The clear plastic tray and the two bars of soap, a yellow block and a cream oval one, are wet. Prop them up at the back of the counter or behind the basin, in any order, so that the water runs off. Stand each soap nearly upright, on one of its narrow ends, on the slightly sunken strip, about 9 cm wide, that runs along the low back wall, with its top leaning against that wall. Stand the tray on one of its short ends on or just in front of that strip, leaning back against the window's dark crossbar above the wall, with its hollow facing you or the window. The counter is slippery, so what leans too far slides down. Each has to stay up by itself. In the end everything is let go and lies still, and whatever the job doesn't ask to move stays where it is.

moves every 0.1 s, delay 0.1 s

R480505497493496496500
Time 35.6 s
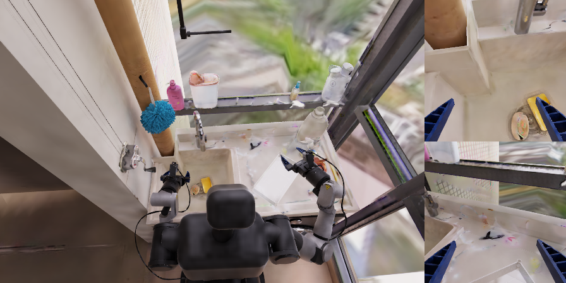C555 R601762413455524586589500546102e612771298 L446800402507559581600498493102e443795292

R460509495486493491500
R451512494484484487500
R453514494485478487500
R461514496487477487474
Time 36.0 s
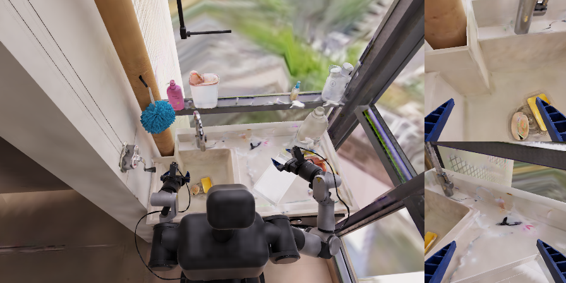C555 R586767412447545572581501559102e618763303 L446800402507559581600498493102e443795292

R463514496489476487474e516455539
R465514496491475488484e511454540
R469516496492475487500
R468516496493474487500
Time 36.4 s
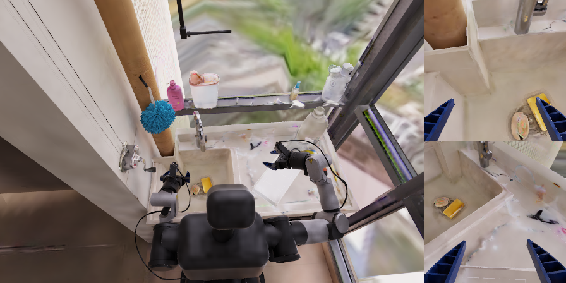C555 R571773410436565542555500583077e623748320 L446800402507559581600498493102e443795292

R465513497495474487500
R463514497497474487500e476477547
R461515497498473487500e473474544
R465517497499474486500
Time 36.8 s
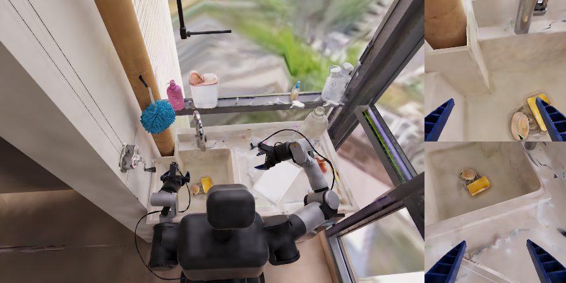C555 R557780408439578513520500598077e616740339 L446800402507559581600498493102e443795292

R463517496500474486500
R462518496501474486500
R462519496502474486500
R463520496504473486500
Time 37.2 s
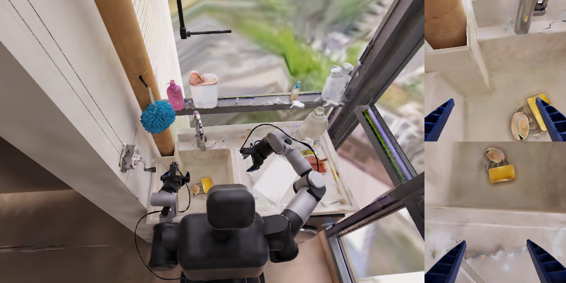C555 R542788407455589492483500599077e602731354 L446800402507559581600498493102e443795292

R463520496505473487500
R464521496507474487500
R464522496508474488500
R463522495508473489500
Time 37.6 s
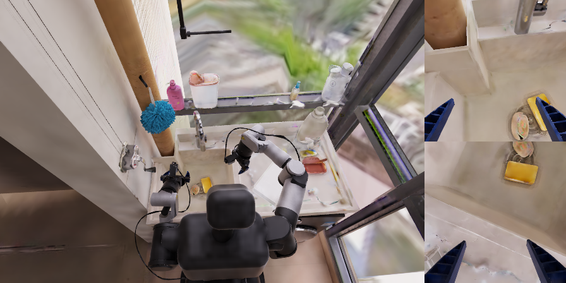C555 R528797406477596487448499585077e584727364 L446800402507559581600498493102e443795292

R464522496509474490500e454492507
R465523496510474491500e460491504
R470523498512474490500
R470524497512474492500
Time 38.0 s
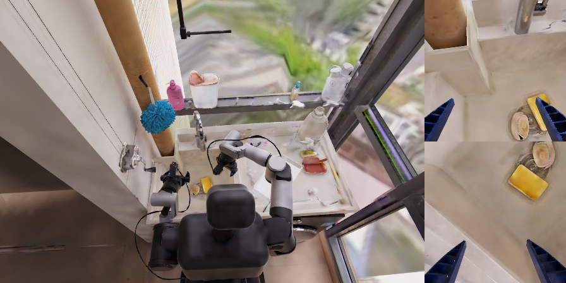C555 R514806405495600495420499560077e567726367 L446800402507559581600498493102e443795292

R469524495512473494500
R471526495512473496500e477500498
R471526495512473497500e479500497
R474528497513473497500
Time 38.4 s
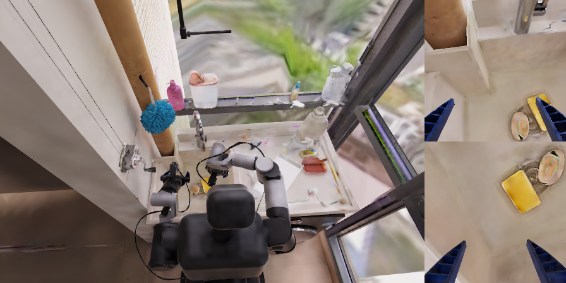C555 R501817405502599512403499526077e557728367 L446800402507559581600498493102e443795292

R472531495512473498500
R474536493510475499500
R477539494509478500500
R484537495507484501500
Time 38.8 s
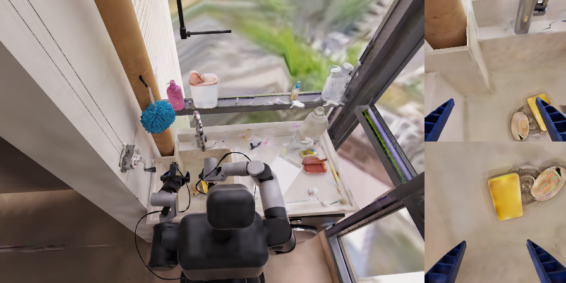C555 R490829405496595530401499489077e551733366 L446800402507559581600498493102e443795292

R489535495504489501500
R494530497502494500500
R497527497501497500500
R499515499e499515495
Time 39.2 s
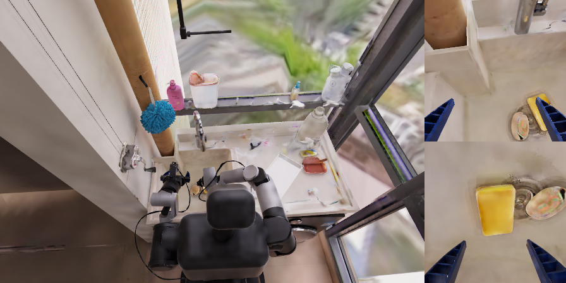C555 R485842404490593535403499475077e548741364 L446800402507559581600498493102e443795292

R501506499e501509498
hold
hold
hold
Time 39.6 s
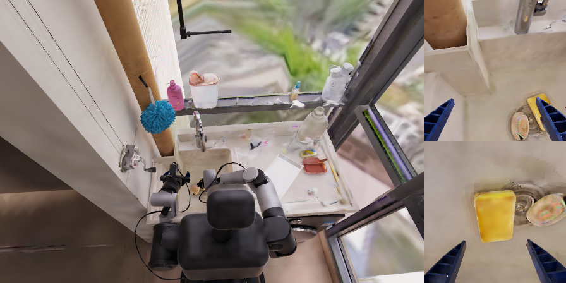C555 R485844404490593535403499474077e547744362 L446800402507559581600498493102e443795292

R499512501501499499500
R499525502
R500531498500498499500
R501529499501498499500
R501522500
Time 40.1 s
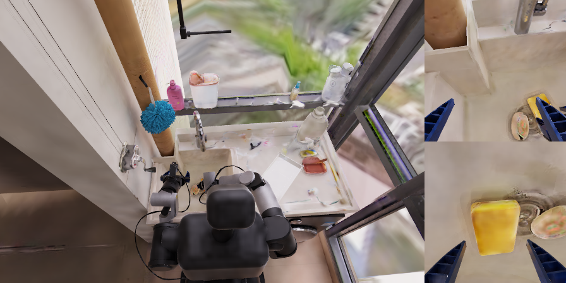C555 R485853405490593536404501472077e544749359 L446800402507559581600498493102e443795292

R501517499e496518489
R500511500e498515491
R500509497
R499504498499501500460
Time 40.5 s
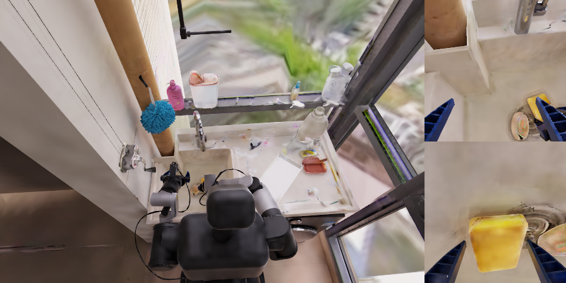C555 R485859405491593536404502472077e543755356 L446800402507559581600498493102e443795292

R499502499500500500460
R499501499500500500460
R499500499500500500460
R499500498499500500460
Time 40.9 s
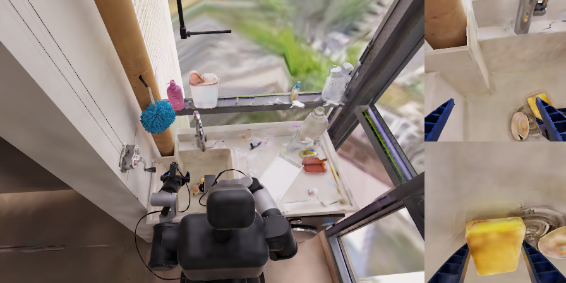C555 R485860405491593536404502472061e542756356 L446800402507559581600498493102e443795292

R499500498499500500460
hold
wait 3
R504485500
R508470501
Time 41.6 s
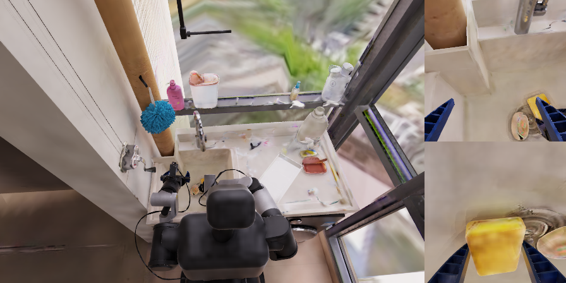C555 R485859404491593535404502472061e544755357 L446800402507559581600498493102e443795292

R515454506
R521447507
R523444507
R523443506
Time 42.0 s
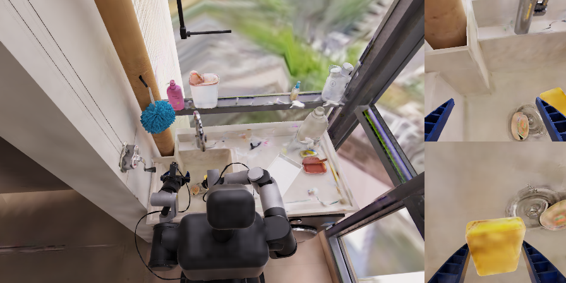C555 R493842404492593535404502472061e555744364 L446800402507559581600498493102e443795292

R523443505e537470509
R523444506e537472505
R521450499
R521455494
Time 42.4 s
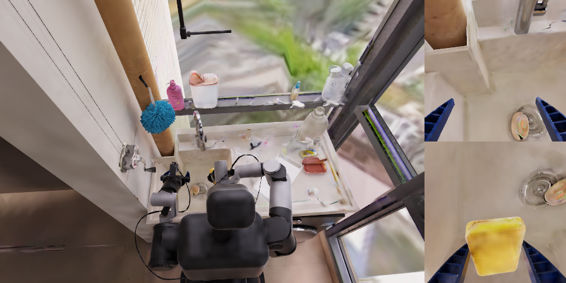C555 R502821405492593535404502472061e569732367 L446800402507559581600498493102e443795292

R524462496498509500490
R526466503496519499490
R520475509494525499490
R514483511492528500490
